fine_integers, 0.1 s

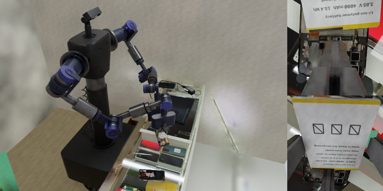R 510 -139 51, -1 0 -100, -78 -62 1, 61. L 480 -85 26, 20 -32 -93, -86 -52 -1, 0. Camera 775 -1243 1141, -28 78 -56, 94 34 0
51016,-13908,5071,28205,-13660,-130,6134,48010,-8477,2554,25397,-14343,5052,0

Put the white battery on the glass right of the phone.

50012,-15248,5099,28307,-14021,-634,4899,47827,-8158,3711,25440,-14276,4954,41
